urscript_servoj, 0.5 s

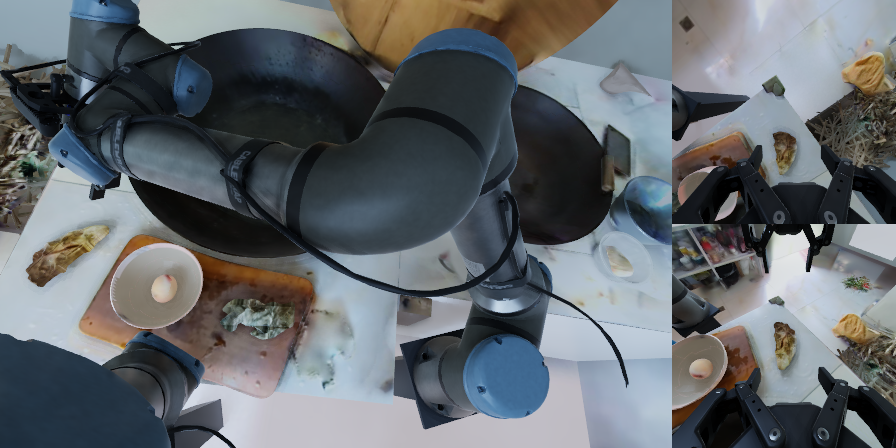R joints -39 -131 -71 -58 125 -71, 473 318 149, -35 50 -79, 82 57 -1, 88. L joints -42 -78 -122 -71 89 283, 353 497 181, 0 0 -100, 82 57 0, 87. Camera 82 15 744, 36 -21 -91, -23 -97 13
servoj([-0.6756, -2.2824, -1.2364, -1.0100, 2.1843, -1.2324]) # right
rq_move(0) # right
servoj([-0.7248, -1.3635, -2.1275, -1.2393, 1.5509, 4.9448]) # left
rq_move(2) # left

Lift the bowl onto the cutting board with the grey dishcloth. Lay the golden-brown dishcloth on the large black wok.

halt
